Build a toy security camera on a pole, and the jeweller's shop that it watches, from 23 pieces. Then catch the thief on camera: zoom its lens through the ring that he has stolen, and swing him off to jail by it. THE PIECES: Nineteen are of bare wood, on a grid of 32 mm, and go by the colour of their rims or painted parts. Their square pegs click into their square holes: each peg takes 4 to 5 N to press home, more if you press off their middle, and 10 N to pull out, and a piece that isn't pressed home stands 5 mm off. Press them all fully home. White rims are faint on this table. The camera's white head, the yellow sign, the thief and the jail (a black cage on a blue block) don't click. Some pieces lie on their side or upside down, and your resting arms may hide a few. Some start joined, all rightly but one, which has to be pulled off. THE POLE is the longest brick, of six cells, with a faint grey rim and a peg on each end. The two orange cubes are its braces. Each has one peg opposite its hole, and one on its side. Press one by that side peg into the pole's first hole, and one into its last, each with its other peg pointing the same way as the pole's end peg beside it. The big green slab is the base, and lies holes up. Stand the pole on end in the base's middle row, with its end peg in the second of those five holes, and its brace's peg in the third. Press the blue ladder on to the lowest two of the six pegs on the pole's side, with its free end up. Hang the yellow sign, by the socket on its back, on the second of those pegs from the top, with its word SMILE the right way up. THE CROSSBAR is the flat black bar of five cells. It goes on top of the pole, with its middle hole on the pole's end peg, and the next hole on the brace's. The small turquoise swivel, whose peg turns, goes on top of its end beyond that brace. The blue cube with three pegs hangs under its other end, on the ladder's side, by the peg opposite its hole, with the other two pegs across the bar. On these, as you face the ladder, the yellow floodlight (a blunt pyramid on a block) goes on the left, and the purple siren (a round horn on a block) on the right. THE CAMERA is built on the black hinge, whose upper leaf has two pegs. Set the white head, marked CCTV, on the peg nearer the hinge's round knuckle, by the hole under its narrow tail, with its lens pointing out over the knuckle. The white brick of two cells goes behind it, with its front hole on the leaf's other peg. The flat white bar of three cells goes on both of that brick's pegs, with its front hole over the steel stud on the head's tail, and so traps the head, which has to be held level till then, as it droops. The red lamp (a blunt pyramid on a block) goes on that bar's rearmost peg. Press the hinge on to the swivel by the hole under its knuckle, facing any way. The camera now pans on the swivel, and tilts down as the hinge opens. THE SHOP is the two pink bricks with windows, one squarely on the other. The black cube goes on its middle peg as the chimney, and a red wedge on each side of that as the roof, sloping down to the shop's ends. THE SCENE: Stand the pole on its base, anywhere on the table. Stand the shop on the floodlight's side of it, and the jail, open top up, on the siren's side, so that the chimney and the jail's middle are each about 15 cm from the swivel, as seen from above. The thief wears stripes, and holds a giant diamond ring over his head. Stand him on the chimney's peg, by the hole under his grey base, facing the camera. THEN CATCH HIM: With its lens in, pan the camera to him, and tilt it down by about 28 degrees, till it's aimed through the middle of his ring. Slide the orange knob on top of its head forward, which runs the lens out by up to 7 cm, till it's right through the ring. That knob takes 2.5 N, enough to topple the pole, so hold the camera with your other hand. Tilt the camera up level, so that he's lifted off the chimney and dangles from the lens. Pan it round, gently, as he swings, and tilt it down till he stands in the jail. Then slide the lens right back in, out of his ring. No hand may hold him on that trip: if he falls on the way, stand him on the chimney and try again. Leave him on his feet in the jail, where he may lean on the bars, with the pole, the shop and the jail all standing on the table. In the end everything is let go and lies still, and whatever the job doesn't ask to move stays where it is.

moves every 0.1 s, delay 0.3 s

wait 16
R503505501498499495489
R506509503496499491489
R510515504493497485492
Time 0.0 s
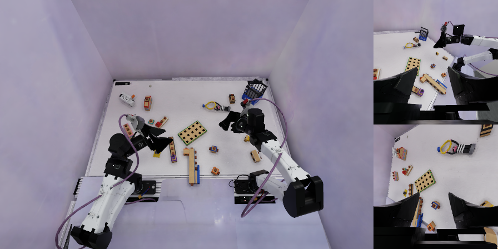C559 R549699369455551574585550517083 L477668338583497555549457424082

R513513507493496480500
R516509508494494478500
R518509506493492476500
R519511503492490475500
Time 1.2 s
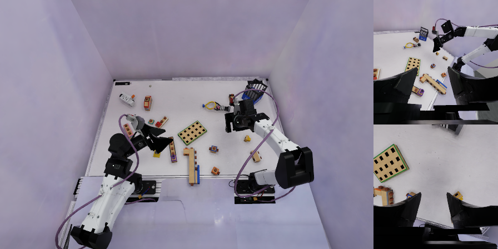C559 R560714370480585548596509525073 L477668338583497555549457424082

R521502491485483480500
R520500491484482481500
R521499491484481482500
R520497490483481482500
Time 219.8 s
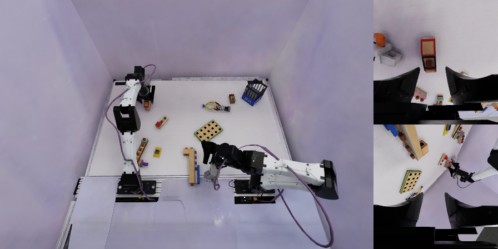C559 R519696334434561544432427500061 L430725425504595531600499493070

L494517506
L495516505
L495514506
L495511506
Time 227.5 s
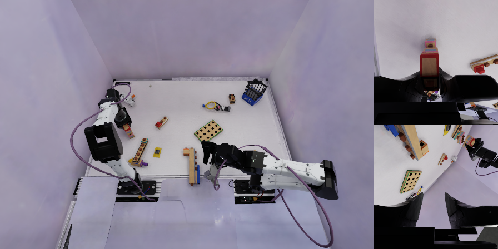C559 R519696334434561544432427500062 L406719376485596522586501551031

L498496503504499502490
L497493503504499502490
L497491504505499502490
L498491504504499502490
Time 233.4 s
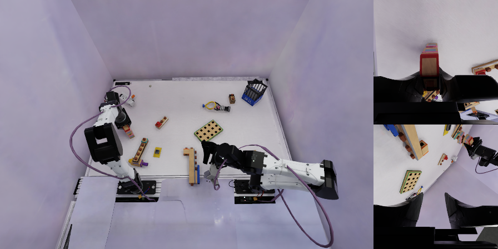C559 R519696334434561544432427500062 L404722377483595527585500552031

L501503500499500500490
L501507499498500499490
L501507499
L501508499497500499490
L502508498497500499490
L501507499
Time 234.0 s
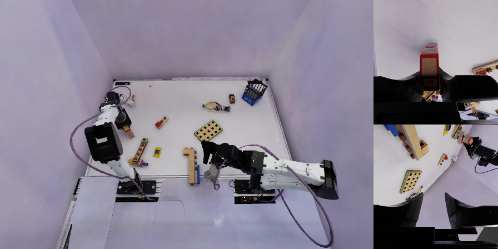C559 R519696334434561544432427500062 L404723377484595526585500552031

L502508498497500499490
L502511498496500499490
L502510498496500499490
L502509497496500499490
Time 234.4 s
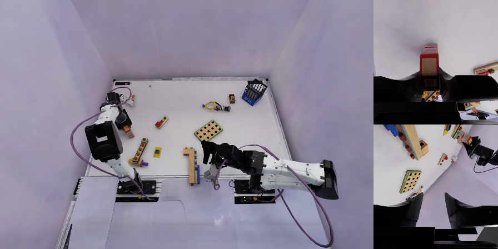C559 R519696334434561544432427500062 L404725377484596524585501552031

L502509498497500499490
L502509498497500499490
L502509497497500499490
L502509498497500499490
L502509498497500499490
L502509498497500499490
L504512490496500498490
L506515483495500497490
L507521477492500496490
L509524473489500496490
L510527470486500495490
L511529467484500494490
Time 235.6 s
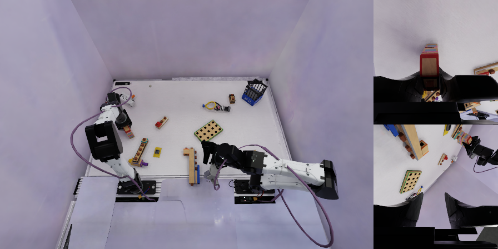C559 R519696334434561544432427500062 L404725377484595525585501552031

L512530465483500494490
L500500500500500500490
hold
L500500499
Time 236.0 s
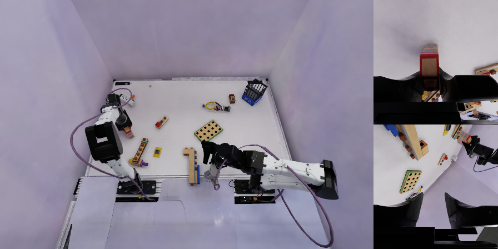C559 R519696334434561544432427500062 L405726377484595526585500552031

L501499499
hold
L501487500
L500475501
L500464501
L500454503
L500453501
L501456497
L502466495
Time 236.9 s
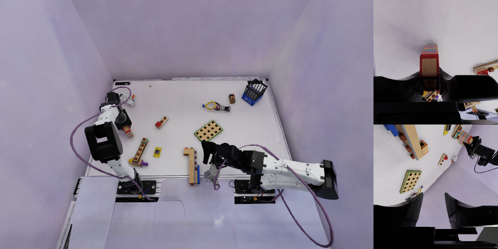C559 R519696334434561544432427500062 L405723377484596525585501552031

L502473495
L501478497
L501480498503500501490
L500479501504500501490
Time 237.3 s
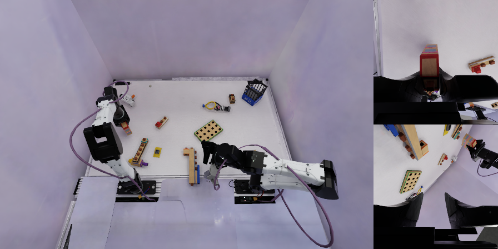C559 R519696334434561544432427500062 L404715377485596523585501552031

L500479502505500501490
L500479502505500501490
L500479503505500501490
L500479503505500501490
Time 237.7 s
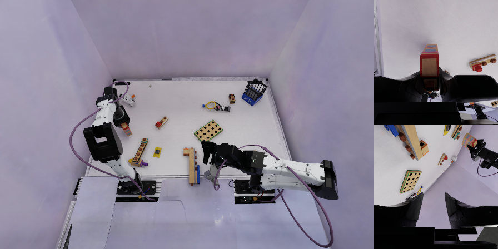C559 R519696334434561544432427500062 L405715376485597522585502552031

L500479503505500501490
L500479503505500501490
L499479503505500501490
L500480503505500501490
L500486502504500501490
L500493501
L500497500
L500497500
